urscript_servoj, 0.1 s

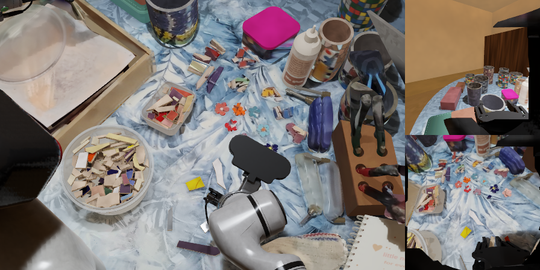R joints 32 86 -137 -106 -132 -63 -126, 301 -122 47, 22 26 -94, 22 -95 -21, 25. L joints 10 -122 56 105 103 61 -119, 426 311 241, 92 -29 -27, -30 -95 1, 62. Camera 70 -263 959, 31 27 -91, 65 -76 0
servoj([0.5666, 1.5089, -2.3932, -1.8425, -2.3125, -1.0985, -2.2078]) # right
rq_move(152) # right
servoj([0.1665, -2.1213, 0.9779, 1.8270, 1.8038, 1.0711, -2.0852]) # left
rq_move(0) # left

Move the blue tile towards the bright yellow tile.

servoj([0.7802, 1.6250, -2.3565, -1.6827, -2.1826, -1.3566, -2.0491]) # right
rq_move(154) # right
